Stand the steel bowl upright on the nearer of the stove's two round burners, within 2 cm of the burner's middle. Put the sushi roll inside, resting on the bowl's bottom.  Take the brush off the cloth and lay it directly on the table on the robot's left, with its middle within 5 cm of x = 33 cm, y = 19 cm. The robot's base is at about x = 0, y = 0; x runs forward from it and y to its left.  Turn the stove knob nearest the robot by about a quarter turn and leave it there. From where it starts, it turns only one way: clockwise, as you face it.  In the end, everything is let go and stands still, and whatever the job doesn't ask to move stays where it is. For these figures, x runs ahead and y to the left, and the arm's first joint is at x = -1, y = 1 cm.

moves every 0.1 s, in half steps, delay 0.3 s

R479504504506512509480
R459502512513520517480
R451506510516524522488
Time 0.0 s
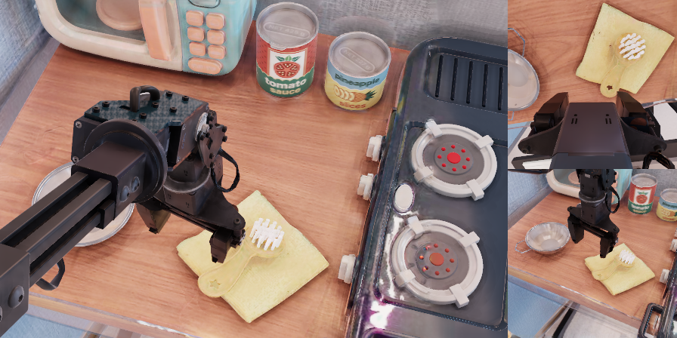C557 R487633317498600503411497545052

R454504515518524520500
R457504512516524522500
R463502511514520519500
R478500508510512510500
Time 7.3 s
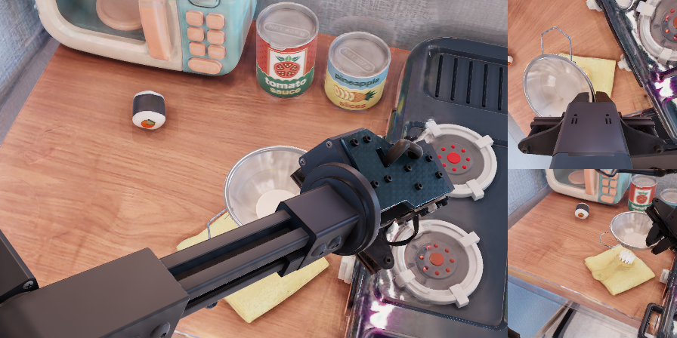C557 R515626315475593529437462568006

R561506482
R578508477
R551508480
R549512479
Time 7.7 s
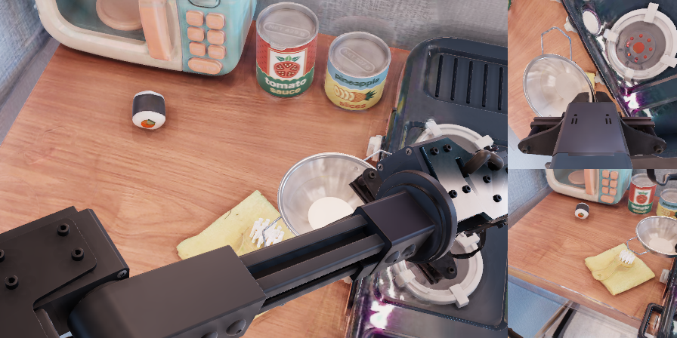C557 R526626313475593529437462568006

R551514480
R555514481
R543514480
R530518484
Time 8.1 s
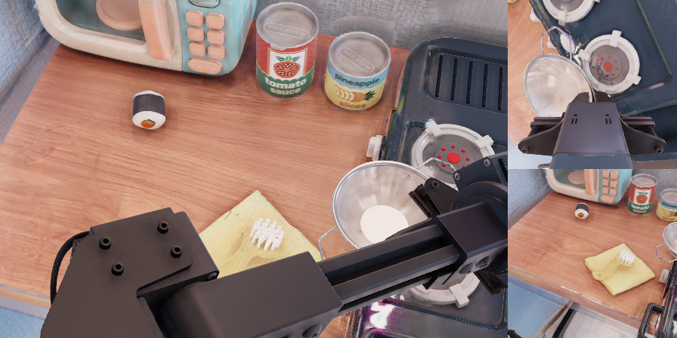C557 R537627311476593529437462568006

R522522484
R517524485
R515520485
R513514486
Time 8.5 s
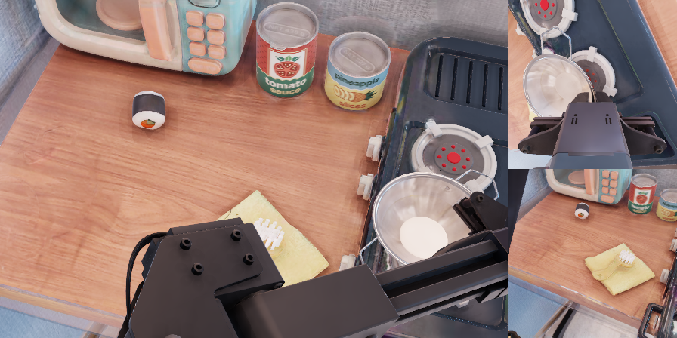C557 R544629309476593529437462568006

R510514490
R506518491
R504522493
R502520492
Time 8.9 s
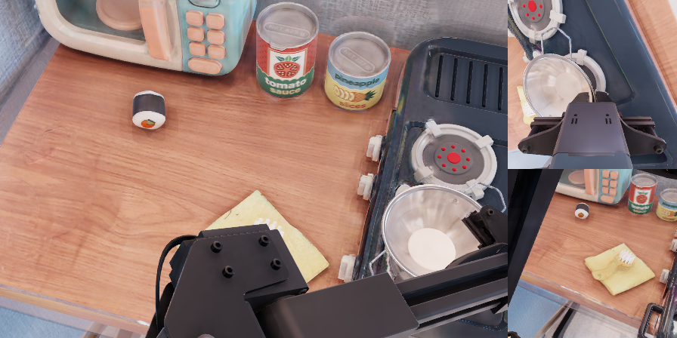C557 R546631308475593528438462568006

R502514492500500502521
R502510492500500502521
R502508492500500502515
R502508492
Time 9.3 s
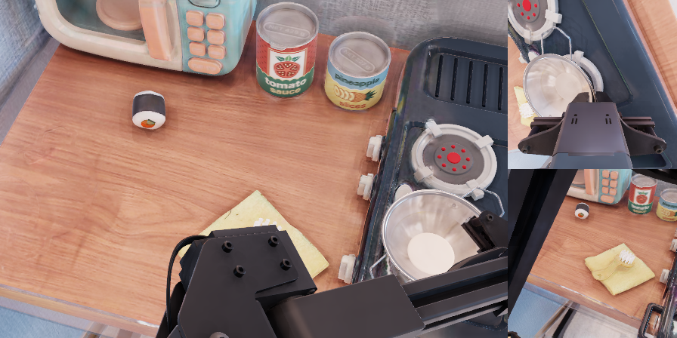C557 R547633308474592528438462568008

R502508492
R500508492
R502506492
R501502496
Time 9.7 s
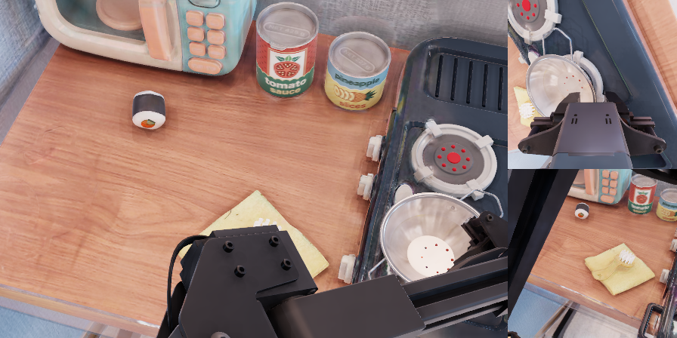C557 R547633308474592528438462568025

hold
hold
hold
R508476491
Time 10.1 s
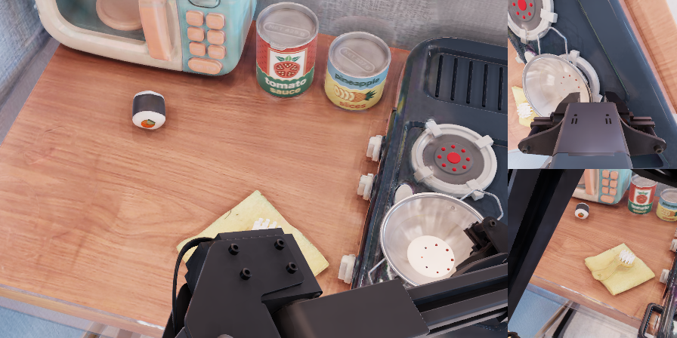C557 R547634307474592528438462568025

R513450484
R482438490494500491516
R447436501487500485516
R423454515488500487510
R427460520495500483500
R427484520492500488500
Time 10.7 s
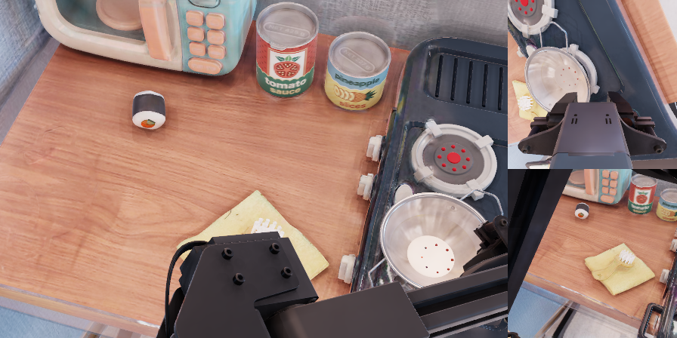C557 R545629306473593523437465569036

R444494523493496494500
R444496525495496495500
R434496523495500493500
R419496526493496493500
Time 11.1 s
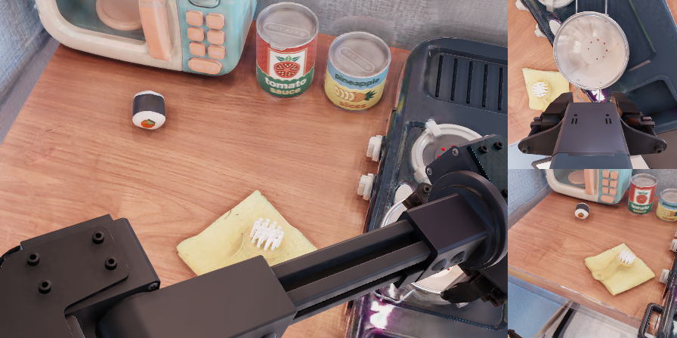C557 R533623307482597518435474572041

R445496521495494493500
R445496521495494493500
R434500521493500493500
R419498526493496493500
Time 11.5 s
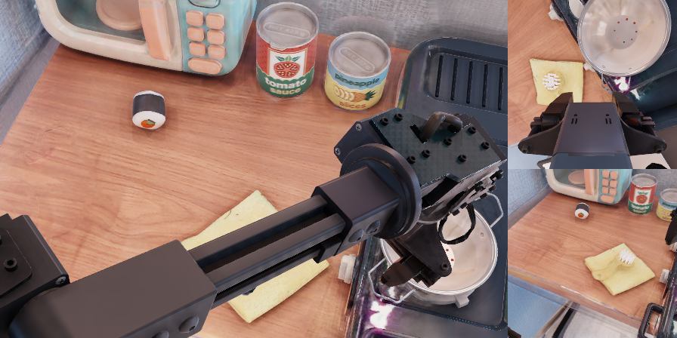C557 R522623310485598514435480573041

R443496521497494493500
R447510520495494493500
R443522517494498491500
R437526518491496492500
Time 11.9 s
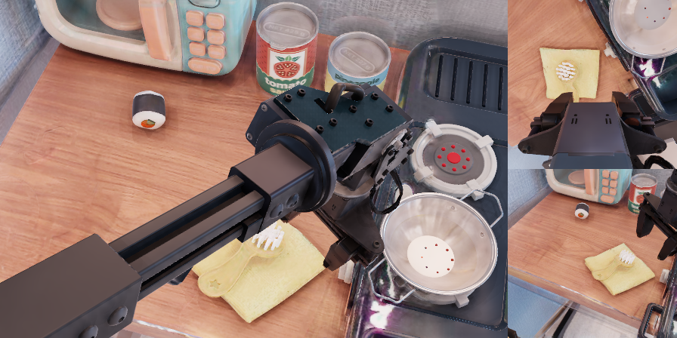C557 R511624313489599509434486574041

R450516516495496495500
R469518512497496495500
R480526506497496495500
R483528503
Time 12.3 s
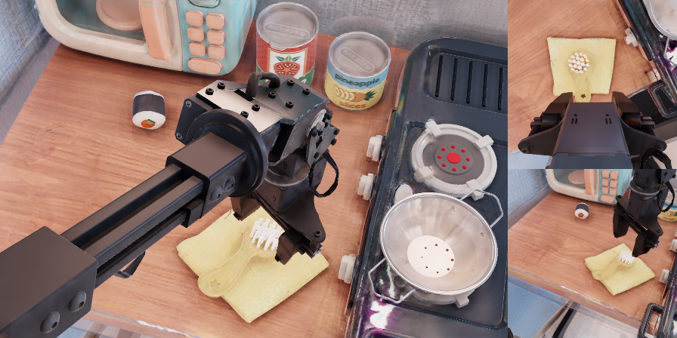C557 R502627316494600504434493575041

R485522503496498497500
R487520502
R487518502
R489516504496500497500
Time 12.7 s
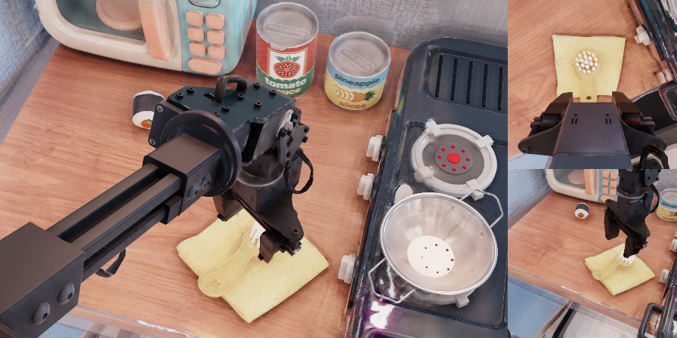C557 R500630317497600504433496574041

R489516504
R487516503
R489512502
R492506500
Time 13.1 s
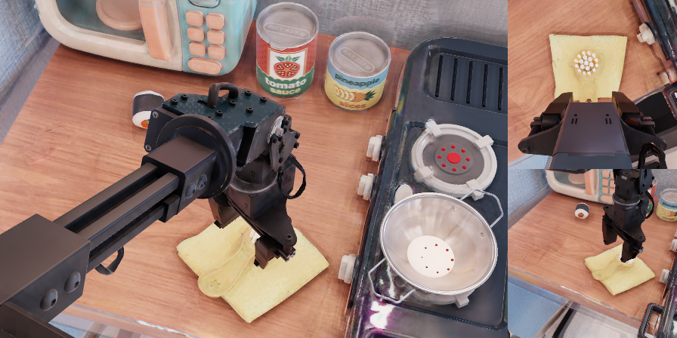C557 R499633317499600502433498574041

R494502501
R494502501
R494502501
R493500503
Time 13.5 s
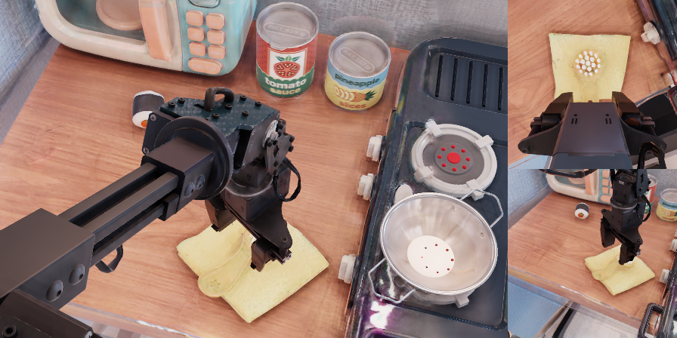C557 R498635317499600501433498574041

R496500501
hold
hold
hold
hold
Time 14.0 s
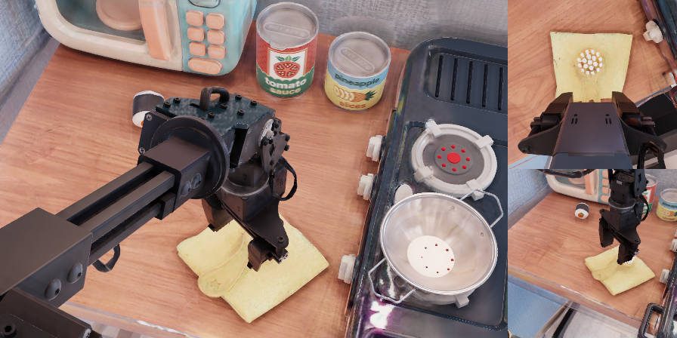C557 R498635317499600501433499574041

R500522502
R500544502
R496552497
R496548497
R496536499
R498526498
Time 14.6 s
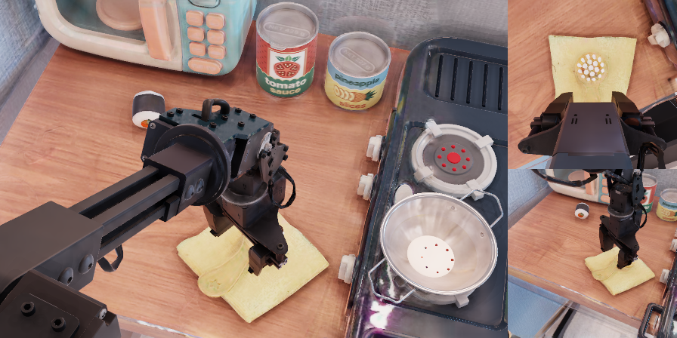C557 R498640318500600502433498574041

R498514498498500500460
R498506498498500500460
R500502500500500500473
R500500502500500500481
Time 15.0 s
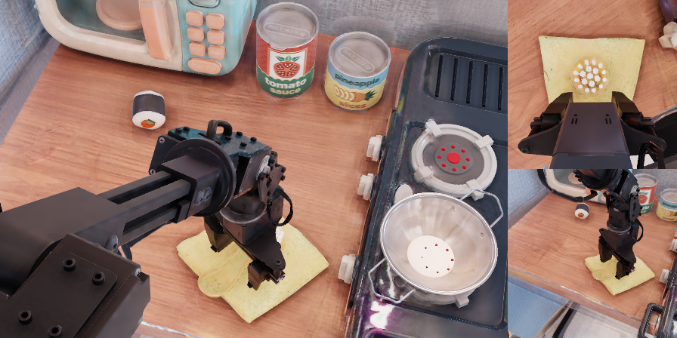C557 R498646318500600501433499574035

R500500500500500502482
R498502500500500502482
hold
hold
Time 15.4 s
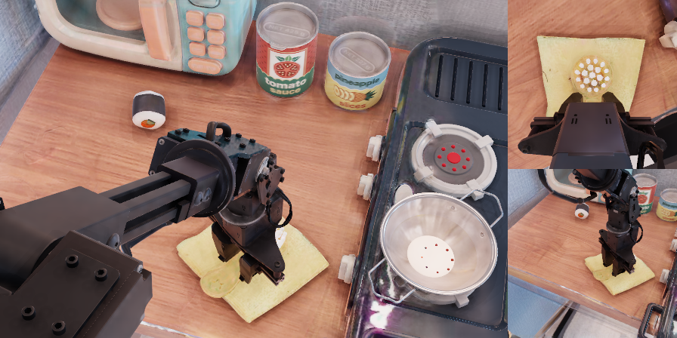C557 R498647318500600501433499574020

R500484500
R500468500
R502450502
R502440502
R503454507
R503478507
R501492504
R502492502
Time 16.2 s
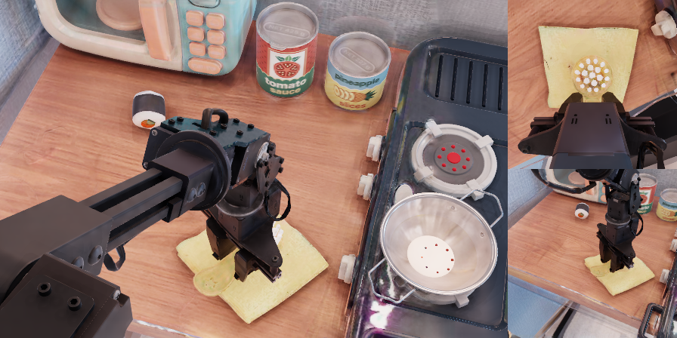C557 R497641316498600498433500574020

R502492502
R504494503
R502496502
R502496502
R502496502
hold
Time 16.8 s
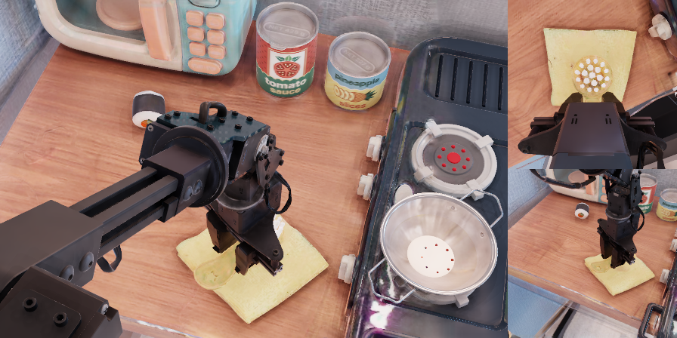C557 R497640316499600499433500574020

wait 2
R479502514500494500490
R458502528500488500490
R437504538498482500490
R428506541498480500490
R433506537500480500490
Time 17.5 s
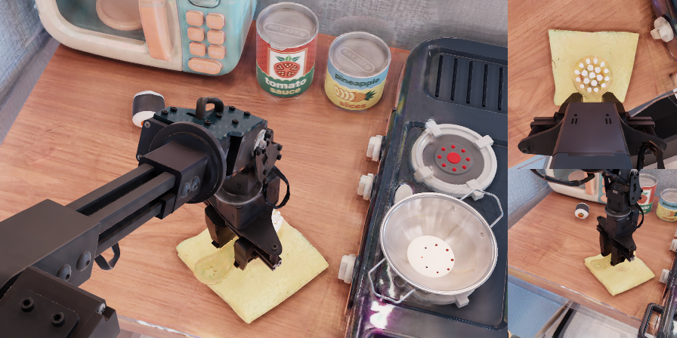C557 R495639318499600500432499573020

R434510535498480500490
R431510537498482500490
R431508537498480500490
R431508537498480500490
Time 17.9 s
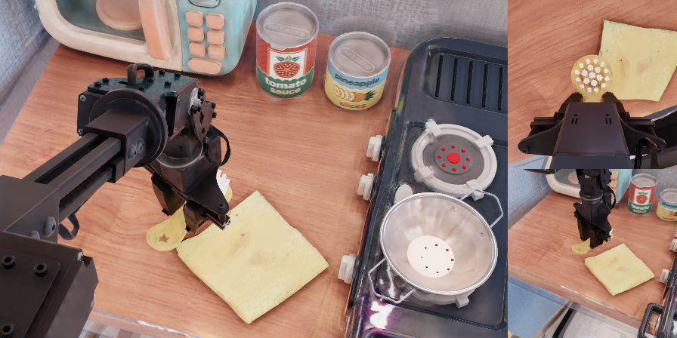C557 R484638326500600502424499565020

R431510537498480500490
R432510535496480499490
R432512535496482499490
R431512537498480500490
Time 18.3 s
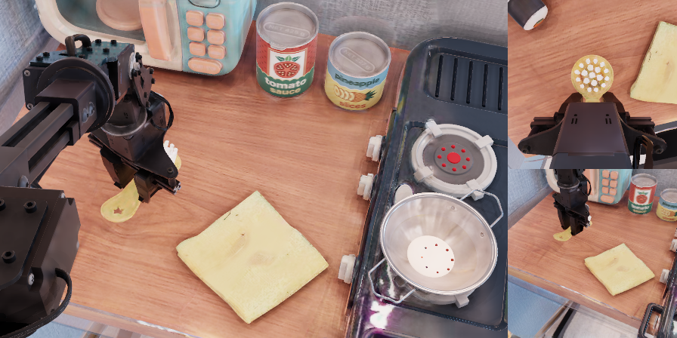C557 R472638334499600502417498555020

R434514535498480500490
R439520530498480500490
R446522526498482500490
R456522518496484499490
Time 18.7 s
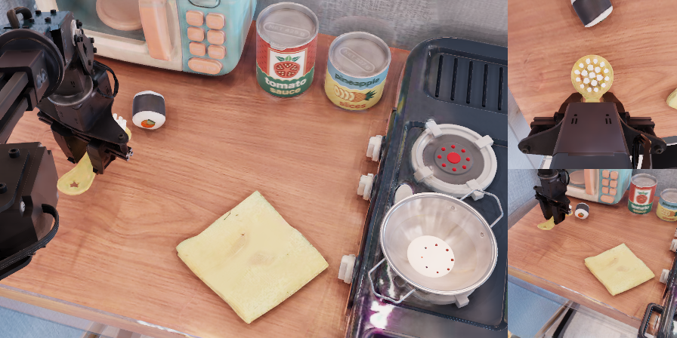C557 R460639342499600502411498545020

R469518510498488500490
R478522506498490500490
R483524505498492500490
R485524503498494500490
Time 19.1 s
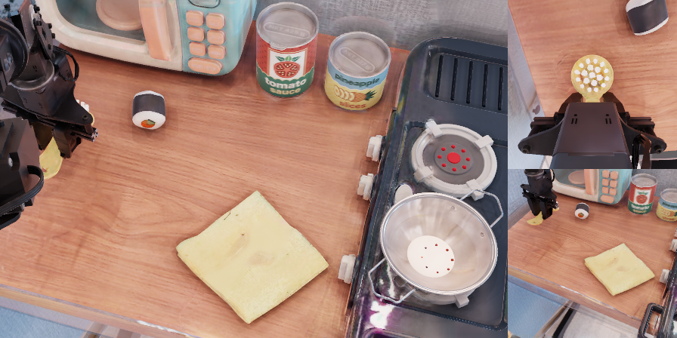C557 R451641347499600501407498537020

R487522502500494500490
R489516502
R494516501
R494520501
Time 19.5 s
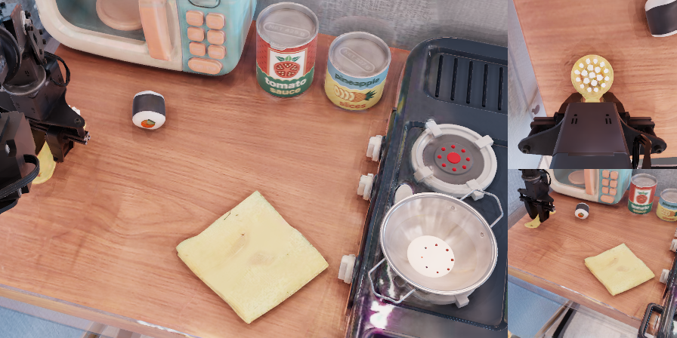C557 R449645347499600499406500534020

R496522499
R496520497
R496514497498496498519
R496510497498496500519
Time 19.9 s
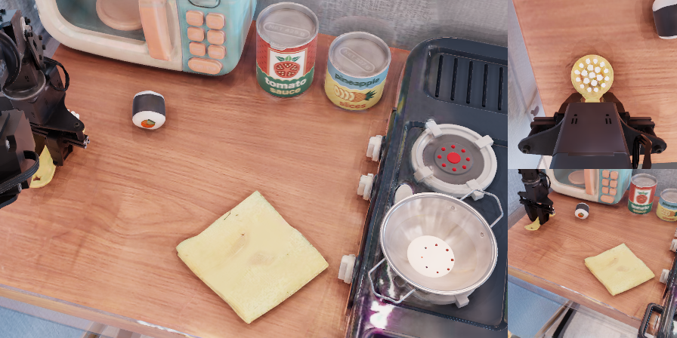C557 R448647348499600499406500533020

R496508497498498500515
R496506497
R496508497
R496508497
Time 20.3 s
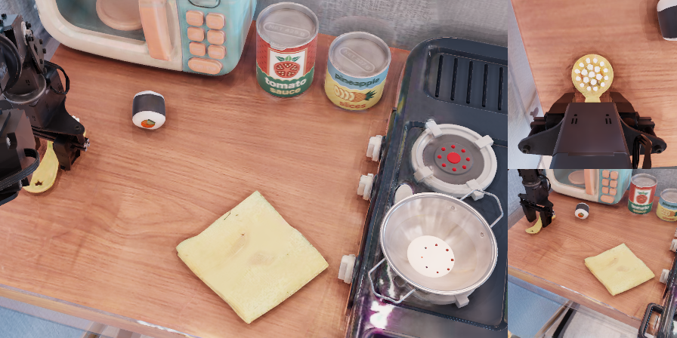C557 R448648348499600499405500533036

R498506498
hold
hold
hold
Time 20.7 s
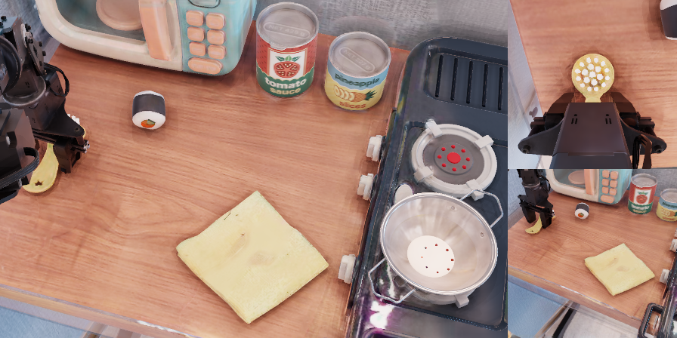C557 R448649348499600498405500532037

hold
R500478498
R500452500
R513432509502490500500
R525418517504480501500
R548438526504480501515
R567462534502482500515
R571478531500490500509
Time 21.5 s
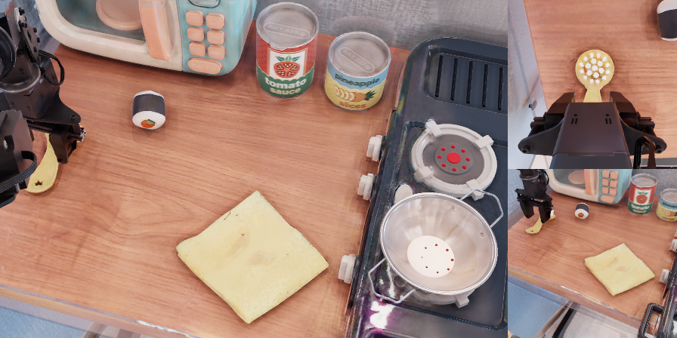C557 R447642348499600497403500525037

R574490529500492500500
R568500526498490500500
R563506523498494500500
R552506517498498500500
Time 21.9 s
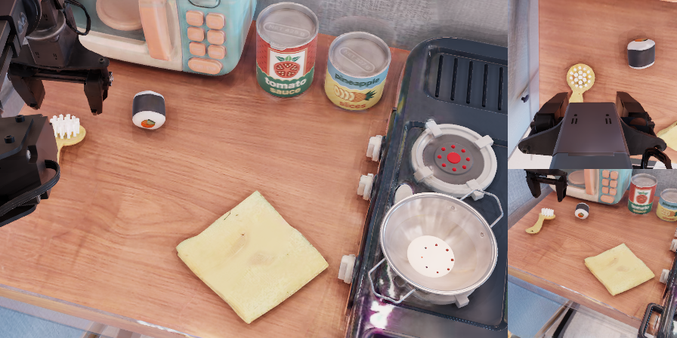C557 R456633354498600502400498509051

R540508512498498500500
R533512511498496500500
R529514508
R528512504498500500500
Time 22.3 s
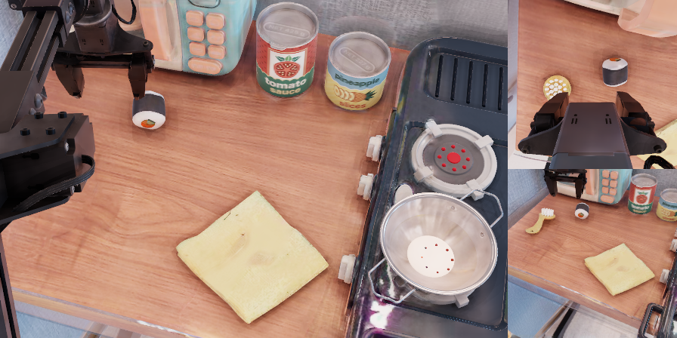C557 R465634359499600501400499501051

R526510503
R525506505500500500500
R524508505500498500500
R524508505
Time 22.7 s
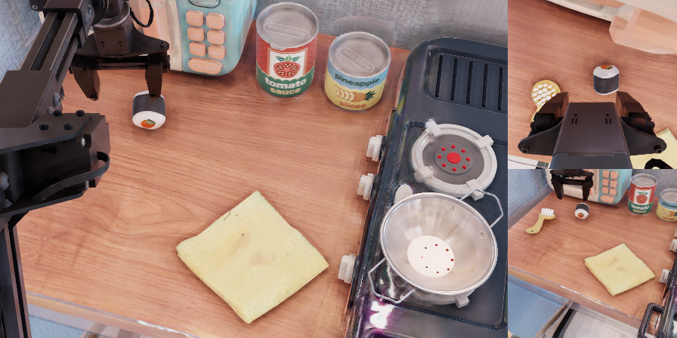C557 R468636360499600500400499497051

R520506504
R516502501
R512500500
R510498500
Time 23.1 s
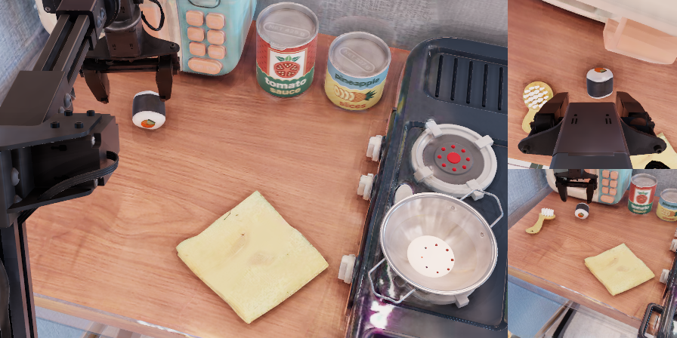C557 R470638361499600500400499495051

R510498500
R512498500
R510498500
R506500499
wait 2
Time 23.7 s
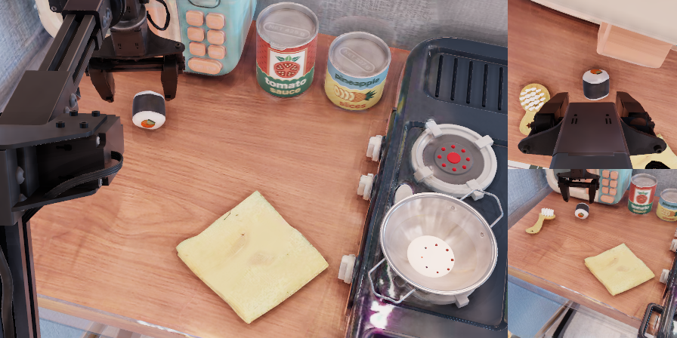C557 R471638361499600500400499496051

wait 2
R498520500
R498542498
R496546497
R497546495
R496534497
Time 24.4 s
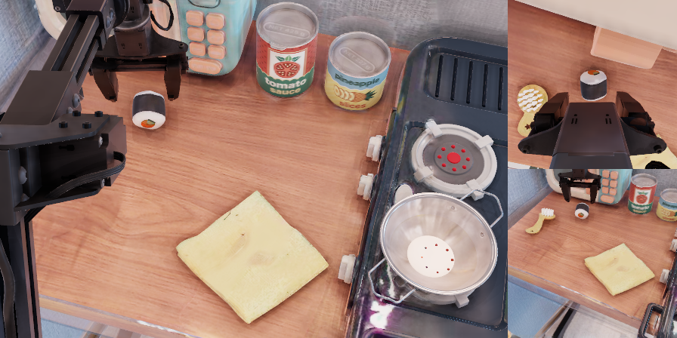C557 R472639362499600501400499496051

R496526497
R497516495498498500460
R496508497498498500460
R496502499500498500462
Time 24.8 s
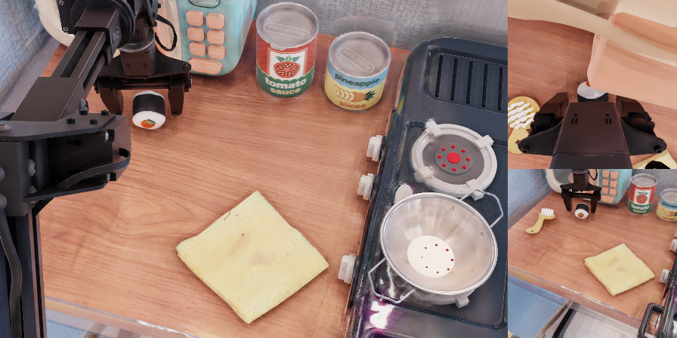C557 R472646362499600501400499496051

R496502497500498500475
R498502498500500500475
R496502499500500500475
hold
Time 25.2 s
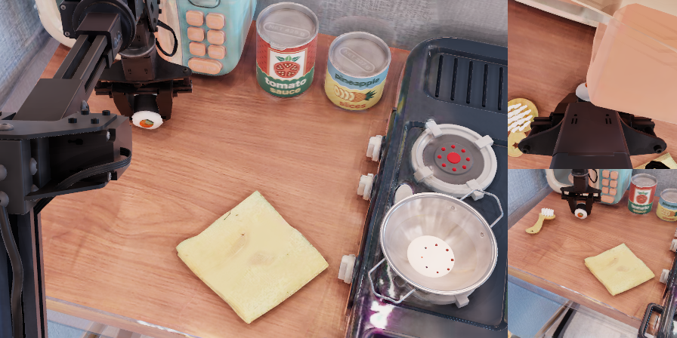C557 R472647362499600501400499496027

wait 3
R500484500
R500468500
R500452500
R500442500
R499454504
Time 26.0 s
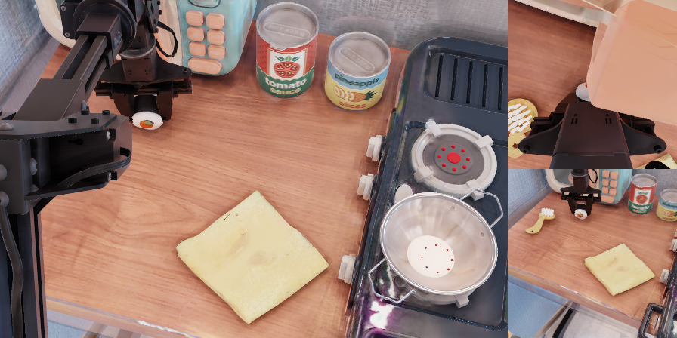C557 R472647362499600501400499496027

R498474508
R499490504
R500492502
R500492502
